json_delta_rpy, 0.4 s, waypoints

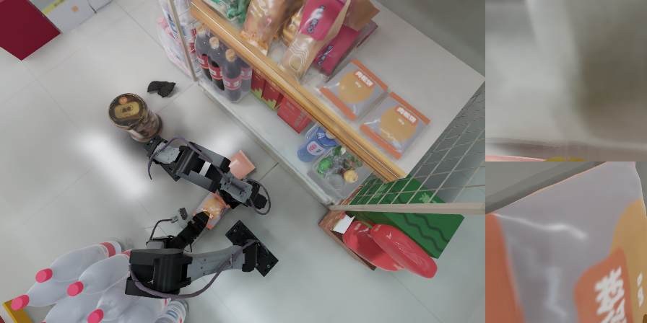R -66 -37 38, 79 6 -62, 61 6 79, 61. L 56 -30 25, -36 27 -89, -20 -96 -21, 0. Camera 83 -112 939, 16 15 -98, 71 -70 1

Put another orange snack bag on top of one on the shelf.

{"right": {"position": {"x": 35.7, "y": 5.3, "z": 6.1}, "rotation": {"roll": 0.4, "pitch": -0.3, "yaw": 0.7}, "grip": 0.60}, "left": {"position": {"x": -3.3, "y": 10.7, "z": -1.5}, "rotation": {"roll": 1.4, "pitch": 0.6, "yaw": 0.1}}}
